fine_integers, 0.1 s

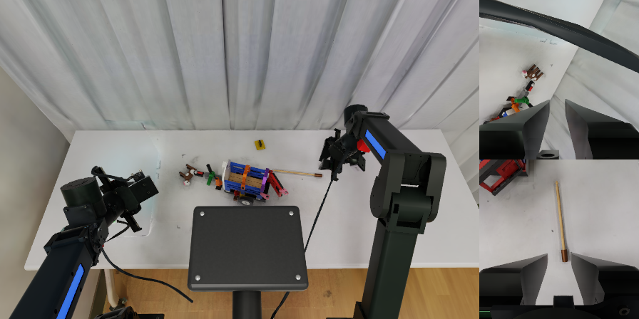R 469 -238 103, 10 29 -95, 97 -23 3, 30. L 325 290 212, 76 -8 -65, 61 44 66, 17. Camera 21 13 852, 52 1 -85, 2 -100 0
46871,-23764,10269,-23038,-18310,-3889,2991,32532,29009,21240,12657,19461,4880,1746

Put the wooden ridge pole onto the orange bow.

47235,-25700,7244,-23014,-18777,-3187,3026,32519,29001,21216,12655,19455,4879,1732
